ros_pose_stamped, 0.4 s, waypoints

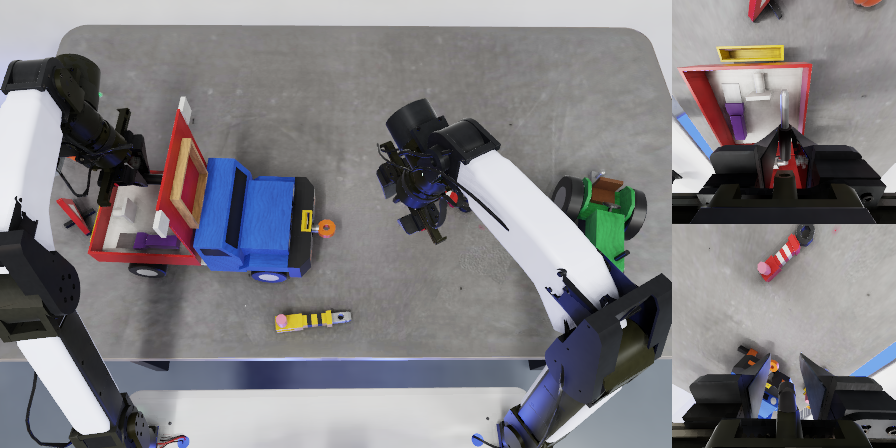R 343 -110 147, 15 18 -97, -88 -42 -21, 38. L 405 306 141, 3 -20 -98, 100 -6 4, 17. Camera 9 -5 835, 41 -1 -91, -1 -100 1
right_pose: {position: {x: 0.3430, y: -0.1097, z: 0.1468}, orientation: {x: -0.843, y: 0.525, z: -0.018, w: 0.116}}
right_gripper: {position: 0.0384}
left_pose: {position: {x: 0.4048, y: 0.3063, z: 0.1410}, orientation: {x: 0.726, y: 0.680, z: -0.060, w: 0.083}}
left_gripper: {position: 0.0173}

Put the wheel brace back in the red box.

right_pose: {position: {x: 0.3701, y: -0.1260, z: 0.1252}, orientation: {x: -0.850, y: 0.513, z: -0.118, w: 0.025}}
right_gripper: {position: 0.0371}
left_pose: {position: {x: 0.4078, y: 0.3074, z: 0.1331}, orientation: {x: 0.718, y: 0.691, z: -0.064, w: 0.061}}
left_gripper: {position: 0.0000}
